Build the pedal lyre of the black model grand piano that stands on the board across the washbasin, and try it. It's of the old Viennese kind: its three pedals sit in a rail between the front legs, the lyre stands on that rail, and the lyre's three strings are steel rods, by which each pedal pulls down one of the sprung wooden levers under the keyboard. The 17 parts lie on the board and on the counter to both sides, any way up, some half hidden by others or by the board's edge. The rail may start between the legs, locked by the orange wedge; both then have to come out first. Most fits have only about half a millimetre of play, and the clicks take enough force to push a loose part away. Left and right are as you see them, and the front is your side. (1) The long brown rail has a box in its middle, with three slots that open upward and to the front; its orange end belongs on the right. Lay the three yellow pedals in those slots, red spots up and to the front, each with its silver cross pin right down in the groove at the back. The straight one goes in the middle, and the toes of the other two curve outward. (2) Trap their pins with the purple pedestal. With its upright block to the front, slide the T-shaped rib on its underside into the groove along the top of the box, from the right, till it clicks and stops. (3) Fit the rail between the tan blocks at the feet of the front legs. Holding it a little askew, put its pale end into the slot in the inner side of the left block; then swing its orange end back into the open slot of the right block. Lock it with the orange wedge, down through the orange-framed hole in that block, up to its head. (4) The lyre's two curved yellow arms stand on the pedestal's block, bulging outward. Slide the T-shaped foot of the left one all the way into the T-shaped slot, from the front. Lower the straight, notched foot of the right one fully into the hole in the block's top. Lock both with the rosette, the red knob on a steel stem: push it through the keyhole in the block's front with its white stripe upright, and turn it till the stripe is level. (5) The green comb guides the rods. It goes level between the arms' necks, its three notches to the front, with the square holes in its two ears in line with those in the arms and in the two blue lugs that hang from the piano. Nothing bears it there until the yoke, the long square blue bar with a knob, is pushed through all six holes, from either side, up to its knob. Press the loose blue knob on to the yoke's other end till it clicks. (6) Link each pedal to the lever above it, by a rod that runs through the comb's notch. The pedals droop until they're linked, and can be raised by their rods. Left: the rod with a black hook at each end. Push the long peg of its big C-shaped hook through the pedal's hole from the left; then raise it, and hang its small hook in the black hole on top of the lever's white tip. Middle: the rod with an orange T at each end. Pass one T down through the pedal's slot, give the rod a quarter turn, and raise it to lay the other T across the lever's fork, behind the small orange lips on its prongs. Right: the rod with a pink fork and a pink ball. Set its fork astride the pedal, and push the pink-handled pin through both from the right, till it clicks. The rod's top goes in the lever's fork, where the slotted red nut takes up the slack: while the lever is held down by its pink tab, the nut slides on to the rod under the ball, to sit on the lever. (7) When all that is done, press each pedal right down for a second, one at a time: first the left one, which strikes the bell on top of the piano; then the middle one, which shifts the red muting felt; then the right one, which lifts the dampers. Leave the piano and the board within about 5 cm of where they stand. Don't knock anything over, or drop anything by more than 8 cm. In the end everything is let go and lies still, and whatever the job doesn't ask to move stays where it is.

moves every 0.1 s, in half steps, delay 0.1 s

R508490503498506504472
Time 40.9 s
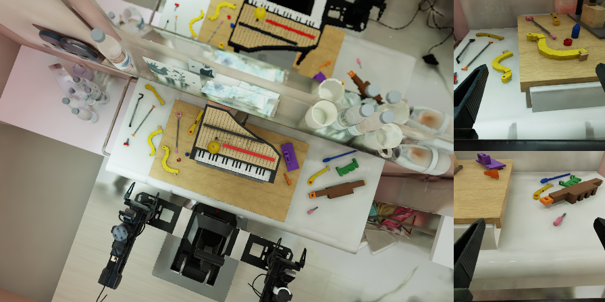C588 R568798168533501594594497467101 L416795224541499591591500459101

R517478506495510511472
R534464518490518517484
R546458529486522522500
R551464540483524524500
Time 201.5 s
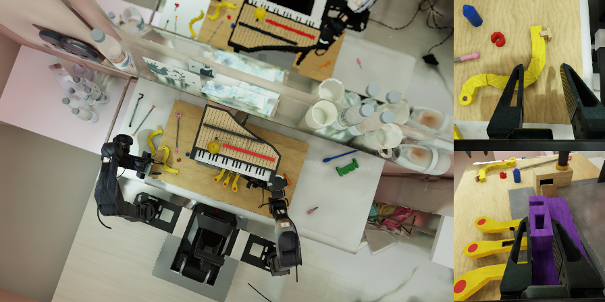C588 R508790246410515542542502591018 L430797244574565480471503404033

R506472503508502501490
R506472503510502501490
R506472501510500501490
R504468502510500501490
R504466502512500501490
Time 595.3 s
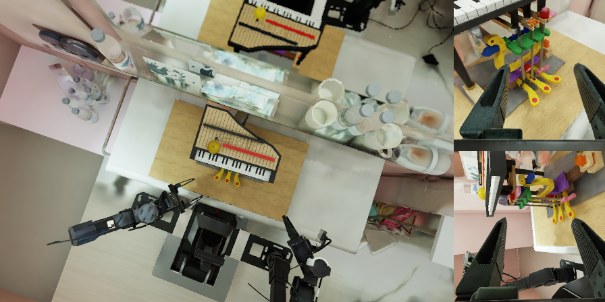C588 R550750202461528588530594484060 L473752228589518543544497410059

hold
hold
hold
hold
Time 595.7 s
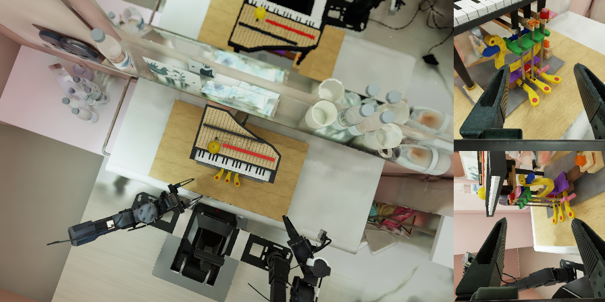C588 R550750202461528588530594484060 L473752228589518543544497410059

hold
hold
hold
hold
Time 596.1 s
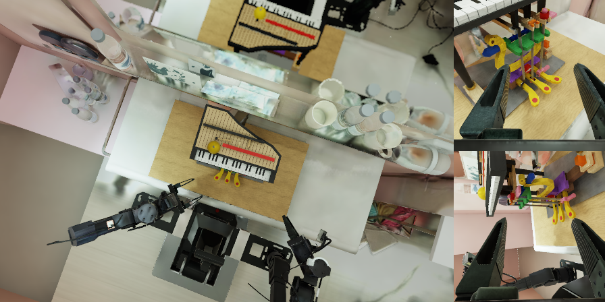C588 R550750202461528588530594484060 L473752228589518543544497410059

hold
hold
hold
hold
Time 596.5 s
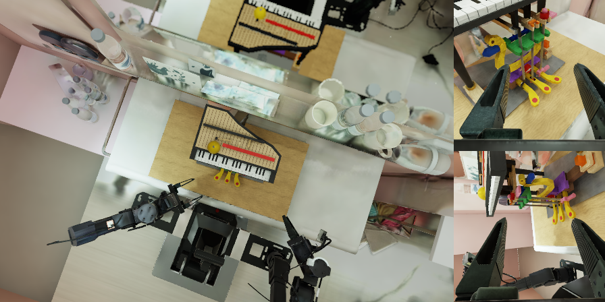C588 R550750202461528588530594484060 L473752228589518543544497410059

done
